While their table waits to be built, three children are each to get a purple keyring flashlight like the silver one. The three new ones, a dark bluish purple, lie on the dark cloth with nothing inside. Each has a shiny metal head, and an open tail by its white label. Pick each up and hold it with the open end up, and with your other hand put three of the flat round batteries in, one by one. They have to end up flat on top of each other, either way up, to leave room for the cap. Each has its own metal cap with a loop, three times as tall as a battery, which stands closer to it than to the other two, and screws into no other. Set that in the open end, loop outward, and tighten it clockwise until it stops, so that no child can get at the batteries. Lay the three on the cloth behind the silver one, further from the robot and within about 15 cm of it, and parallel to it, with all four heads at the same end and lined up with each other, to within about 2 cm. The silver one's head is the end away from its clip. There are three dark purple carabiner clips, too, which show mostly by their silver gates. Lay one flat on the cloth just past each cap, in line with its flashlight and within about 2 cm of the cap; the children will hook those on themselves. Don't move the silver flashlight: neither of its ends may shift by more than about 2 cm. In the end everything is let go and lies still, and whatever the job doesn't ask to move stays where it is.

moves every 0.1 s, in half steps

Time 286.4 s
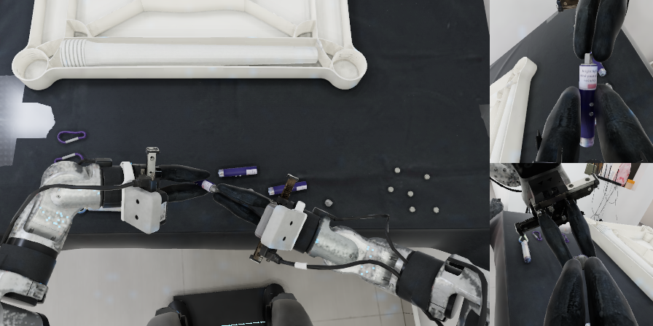C575 R494651283411503545542472586003e572630243 L492655286593536513490556417012e437634238

R492488495467524527498 L505502494
R492488495467524527498 L505502494
R492488495469524527498 L505502492
R494488495469524529498 L505502492
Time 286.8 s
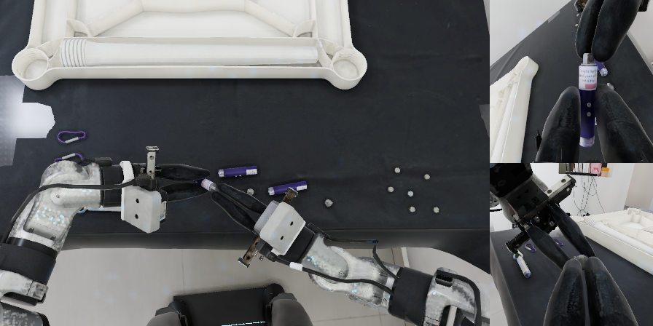C575 R494651284419501559559495581003e572633241 L492655287593535514491556418012e437634238

R494488495469524529498 L505504492
R494488495469522529498 L505504490
R494488495467522527498 L505504490
R494490495467522527498e486530477 L505506488
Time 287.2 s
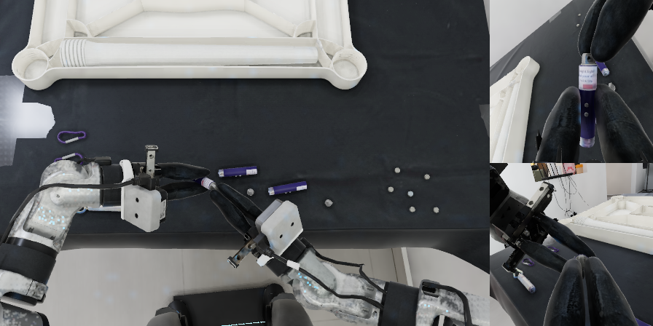C575 R494650284429502571570518569003e570637238 L492654287593535514491556418012e437634238

R496490496467524527498e482532476 L505506488
R496490498469524527498 L505506488
R496490496469524527498 L503506488
R496490496469524527498 L503508488498506502490
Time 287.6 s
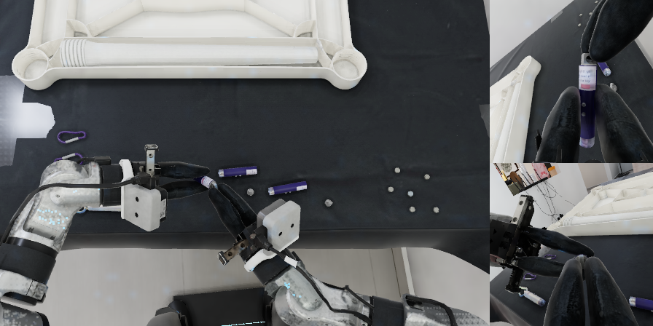C575 R494650285442507581576540551003e566642235 L492654288593535515492556418012e437634238

R498492496469524527498 L503508486498506502490
R498492496480514518498 L503508486498506502490
R497492494491506511498 L503508486498506504490
R497492494 L503508486498506504490
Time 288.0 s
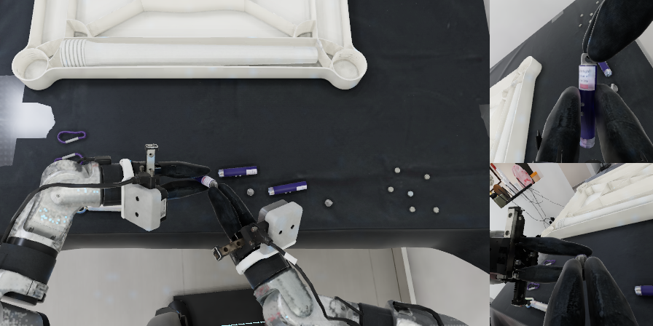C575 R495650285449511585577551539003e564645233 L492654288593534515493556418012e437634238

R497494494 L505508484498506502490
R497494494 L505508484498508502490
R497494494 L505510484498508502490
R495494493 L504510484498508504490
R497494494 L501510486500508504490
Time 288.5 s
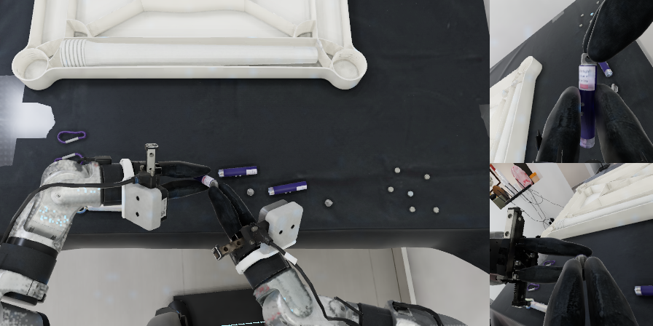C575 R495650285449511585577551539003e563645233 L492654288593534515493556418012e437634238

R497494494 L504510484498508504490
R497494494 L504510484498508504490
R495494493 L504510484498506504490
R495494493 L504510484498508504490
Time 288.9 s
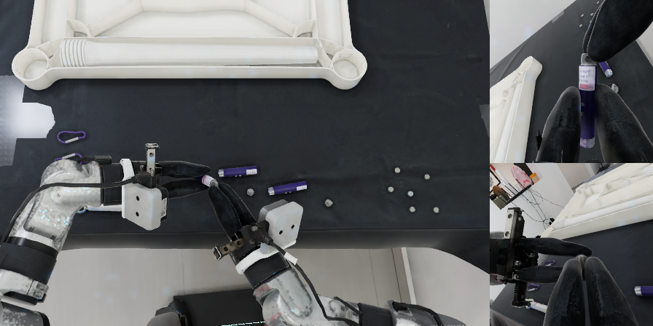C575 R495650285449511585577551539003e563645233 L492654288593534515493556418012e437634238

R497494494 L505510484498508502490
R495494491 L504510484498508502490
R495494491 L502510484498508504490
R495494493 L504510484498506504490
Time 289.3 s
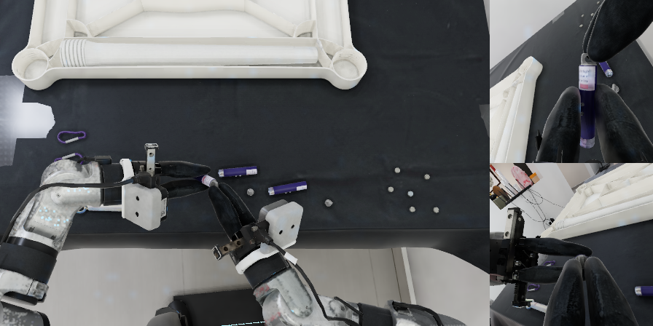C575 R495650285449511585577551539003e563645233 L492654288593534515493557418012e438634238

R497496494 L504510484498506504490
R497496492500496504517 L505510484498508504490
R495494491500496504517 L505510484498508504490
R493496491500496502512 L501512486498506504490
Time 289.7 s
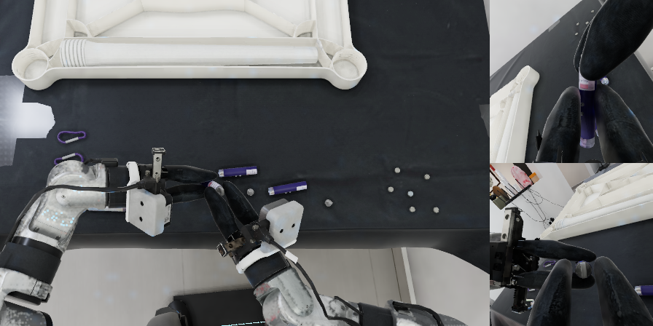C575 R495650285449512585576552538017e563645233 L495653285594533511489558419012e438634238

R495496491 L490514499495498506490
R497494492 L486514503495496506490
R497494494 L490512503496496504490
R498496496 L492510503
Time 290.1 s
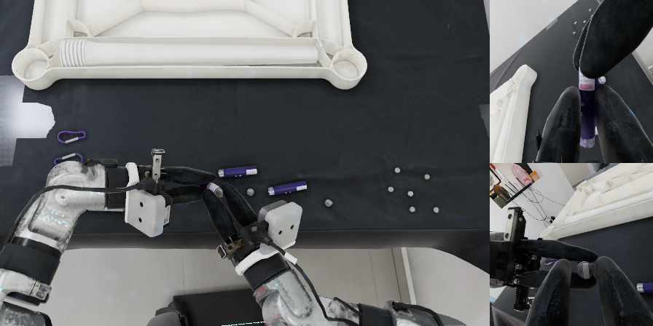C575 R494650284449512585576552539019e563645233 L494654285593534511489557418012e438634238

R498496498 L494506501
R498496498 L496504502
R505490494
R513486489
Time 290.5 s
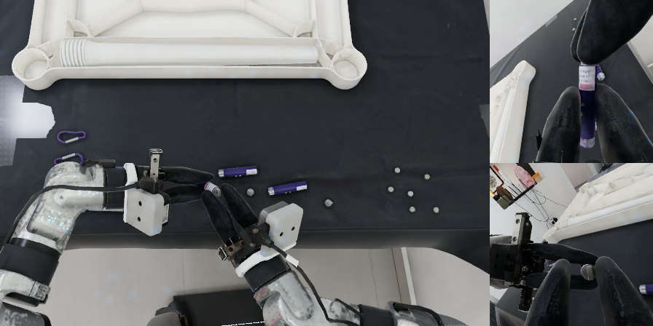C575 R495648284447510584575553540019e564644233 L493655286593535511489556417012e438634238

R521486486
R525488486
R525484486
R523486488
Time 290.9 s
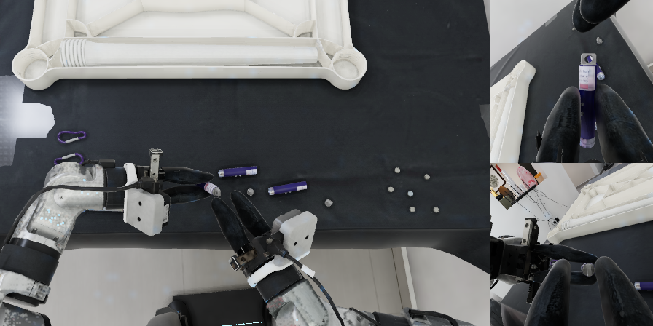C575 R498645280447510584574553541019e568642232 L493655286593535511489556418012e438634238

R515492493
R508498501
R506504505
R506506505
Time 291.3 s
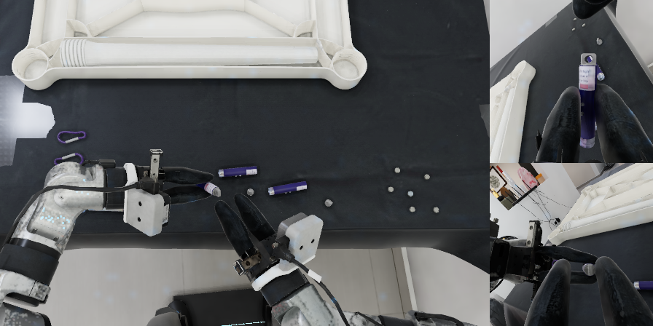C575 R499644280447510584574553541019e569641231 L493655286593535511489556418012e438634238

R506506505
R506506505
R504506502
R504506502
R502506502
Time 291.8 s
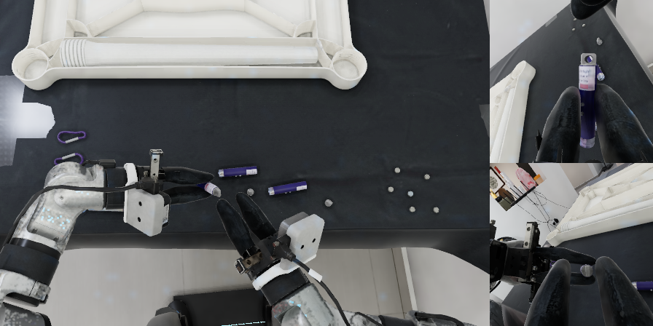C575 R499644280448510585575553540019e569641231 L493655286593535511489556418012e438634238

R500504500
hold
hold
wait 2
R510498497498492496500 L492500503498492502490
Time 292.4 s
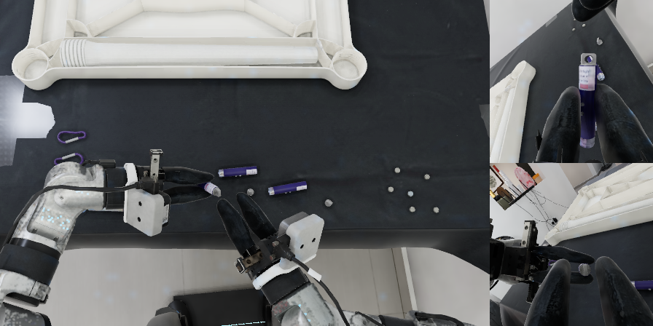C575 R500645280448511584575552540019e570640231 L493655286593535512490556418012e437634238

R523494494495486487500 L483502506494482503490
R529490493495480485500 L475502510491474505490
R517488492495484491500 L483500510494480503490
R518492498497488494500 L485498511496482502490
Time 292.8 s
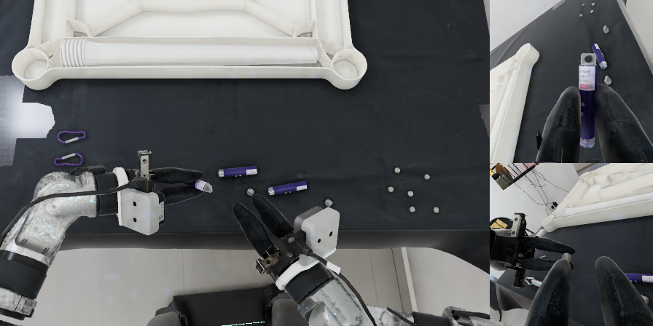C575 R504645279442519579576547545019e577631232 L490655287590538521498552415012e434633234

R520496500497490492500 L487498509496484502490
R530500505497492490500 L483500506496482504490
R530500505497492492500 L483500508496482502490
R532500505495492491500 L483500508496482502490
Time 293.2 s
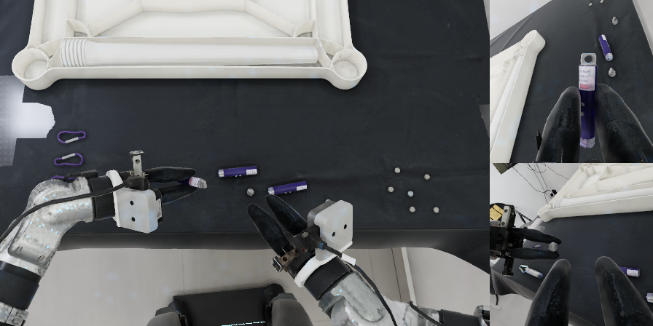C575 R510646279439526575577542548019e581622232 L487656288587540529506549413012e432632232

R524498504497494494500 L487498507496486502490
R522500506497494494500 L487498507496488502490
R524502506497494494500 L487498507496488500490
R533506509497496490500 L485498507496486500490
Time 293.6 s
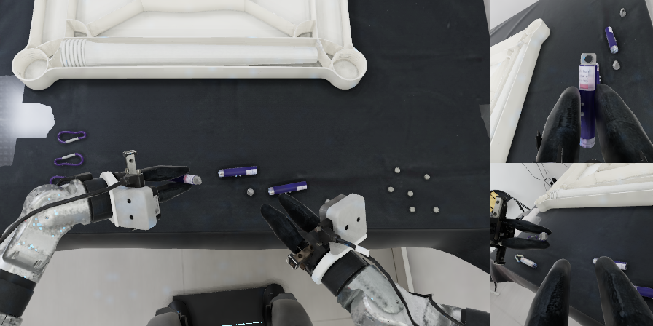C575 R514647279437531571577540550019e583614232 L485656289584542534512548413012e431632230

R535508511497496490500 L485498507496484500490
R535508513497496490500 L485498507494484501490
R535508513497496488500 L487498507494484501490
R529506511499498490500 L487498505496488500490
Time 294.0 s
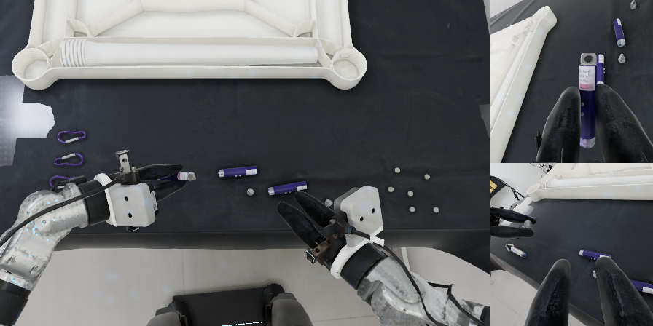C575 R519648280437537568577536552019e584607231 L483656290581544540519545413012e429631228

R529506511499498490500 L489498505496488500490
R531508511499496490500 L487498507496486500490
R537510514497496488500 L485498507496484502490
R537512514497496488500 L485500505496484500490
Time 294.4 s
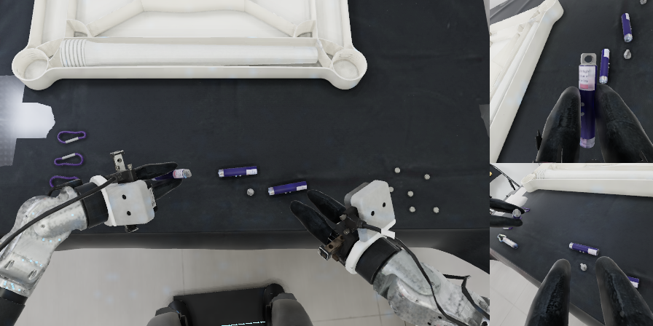C575 R523650281437542566578532554019e584602231 L481657291577545545525543413012e428630227

R537512512497496488500 L485500505496486500490
R537510514497496488500 L487500505494486499490
R535508513497496488500 L487498507496486502490
R535510513497498488500 L487500505496486502490
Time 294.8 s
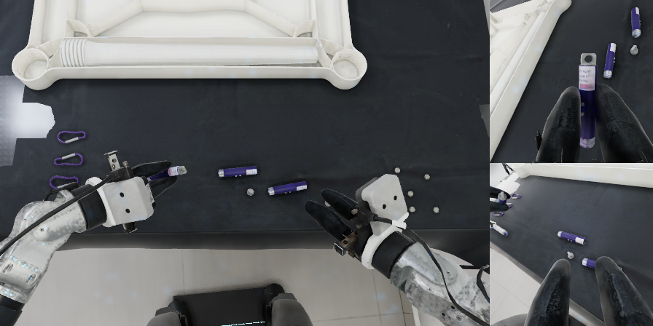C575 R529653282438548562578529556019e583598231 L479657291573546550532541415012e428630226

R535510515499498488500 L487500505496486500490
R539512516499498488500 L487500505494486499490
R539510516499498486500 L487500505496486500490
R541510516499498486500 L485500505496486502490
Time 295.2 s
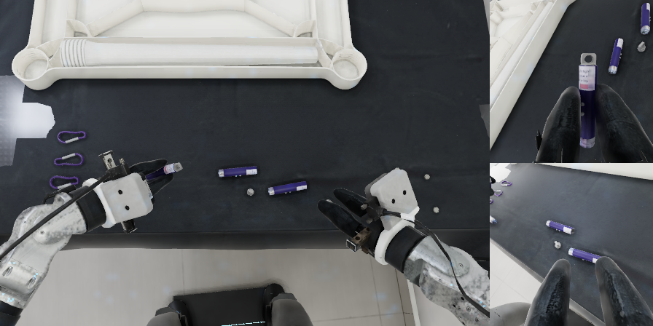C575 R533655282439553559578526557019e583597231 L478657292570548554538539416012e427629225

R539510516499496486500 L485500505496486502490
R538510518499498486500 L485500505496486502490
R540510518499498486500 L487502505494486499490
R541510516501498486500 L487502505494486499490
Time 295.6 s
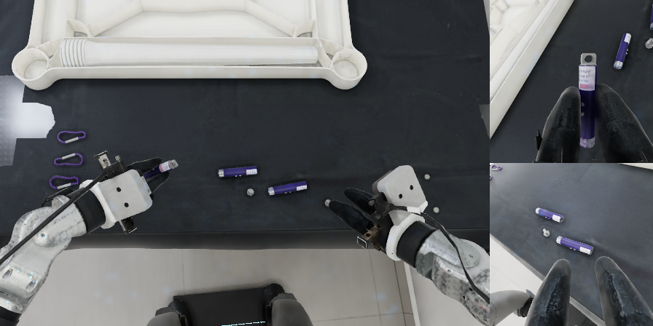C575 R538658283441559556578523558019e583596231 L476657293565550557544537418012e427629224

R541512516501498486500 L487502505496486500490
R540512518501498486500 L488502503496486502490
R541514516500498484500 L486500503496486502490
R538512518500498484500 L486500503496486502490
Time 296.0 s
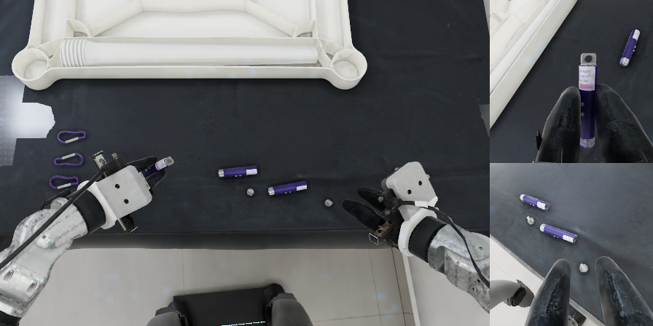C575 R543661284444564553578519559019e583597231 L474658294561551561550535421012e426629224

R538510518499498486500 L485502505496486500490
R533506517501498490500 L490502503496490500490
R533508515501498488500 L490502503496490500490
R535508517501498488500 L492502501496490502490
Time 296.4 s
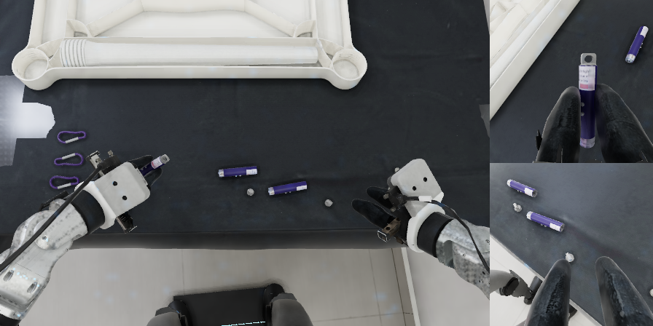C575 R548664284447568550578516561019e583598231 L473658294557552563555533423012e426629223

R538510518501498486500 L490500503496488502490
R540510520501498486500 L490502503496486500490
R540512518501498486500 L489500505496486500490
R540512520501500486500 L490500503496486500490
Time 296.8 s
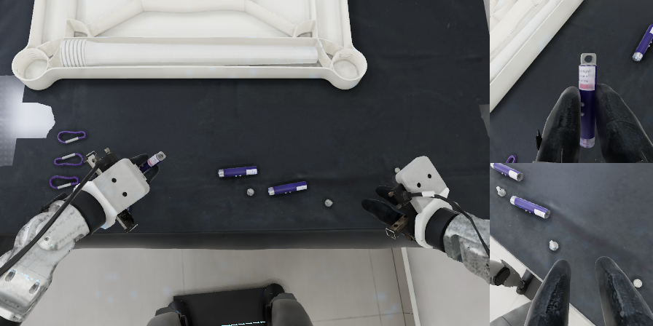C575 R552668285450572548577513562019e583600231 L471658295552554566561531427012e426629223

R540510518501500486500 L490502503496488500490
R537508518501500486500 L492500503496490500490
R538508518501500486500 L490502503496488500490
R538510520501500486500 L490502503496486500490
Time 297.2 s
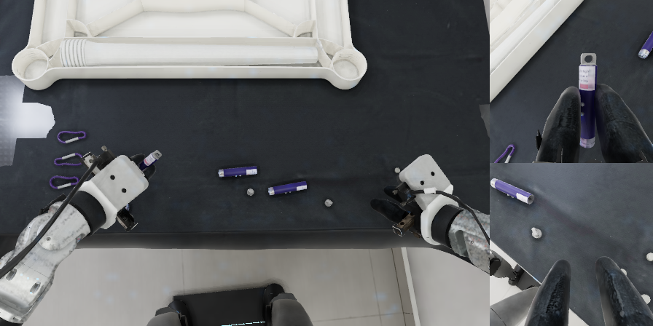C575 R557671286454576545577509563019e583602232 L470659296547556568565529430012e427629223

R540512520501500486500 L491500505496486500490
R540512520501498486500 L490502503496486500490
R542512518501498486500 L490502503496486500490
R542512518501500486500 L489498505496486500490
